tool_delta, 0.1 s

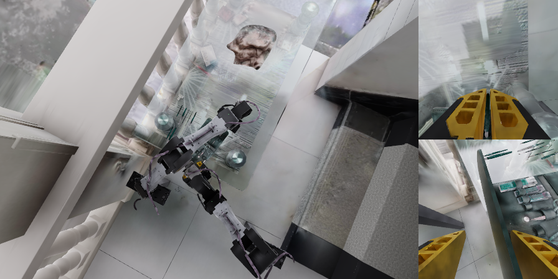R -86 1029 -9, -46 68 57, 77 -1 64, 66. L 102 1019 224, 13 98 18, 80 0 -59, 4. Camera 1043, 0 99 13, 100 0 0

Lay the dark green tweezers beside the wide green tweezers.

R470499502500494501499 L516487449500507500496
